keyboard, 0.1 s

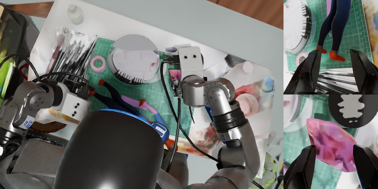R 111 874 180, -3 94 34, 100 0 10, 45. L -134 875 143, 60 79 11, -36 39 -85, 38. Camera 942, 0 99 17, 100 0 0

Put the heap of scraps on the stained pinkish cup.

R> r1 s1 x7 L> x1
